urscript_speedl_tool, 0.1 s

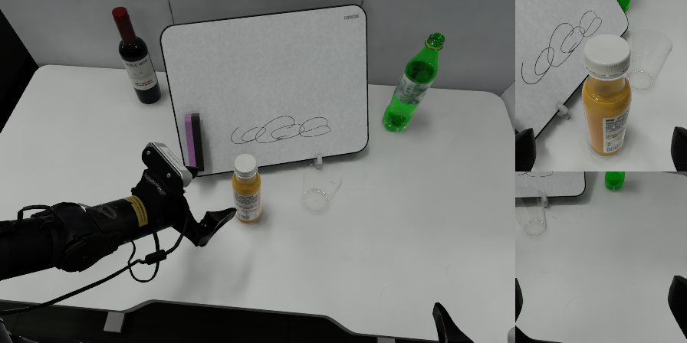R 268 446 75, -1 53 85, 100 -6 5, 101. L -77 516 270, 63 55 55, 66 0 -76, 92. Camera 685, 0 86 52, 100 0 0

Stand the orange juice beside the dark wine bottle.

speedl(in_tool([0.000, 0.000, 0.000, 0.00, 0.00, 0.00]), a=5) # right
rq_move(0) # right
speedl(in_tool([0.002, 0.000, 0.014, 0.00, 0.00, 0.00]), a=5) # left
rq_move(28) # left
